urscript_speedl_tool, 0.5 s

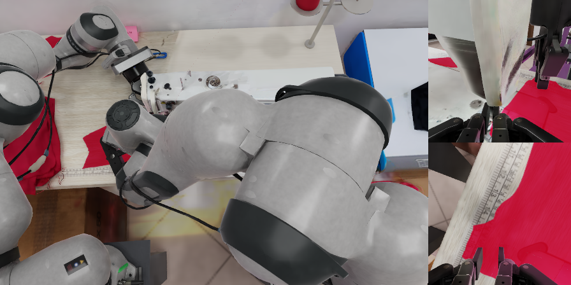R -168 892 238, -1 100 1, -46 -2 89, 25. L -149 872 390, 53 30 -79, -83 0 -56, 10. Camera 908, 2 95 31, 100 -2 0

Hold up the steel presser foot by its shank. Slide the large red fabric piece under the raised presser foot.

speedl(in_tool([-0.024, -0.015, -0.002, 0.01, 0.00, 0.01]), a=5) # right
rq_move(183) # right
speedl(in_tool([0.000, 0.000, 0.000, 0.00, 0.00, 0.00]), a=5) # left
rq_move(255) # left
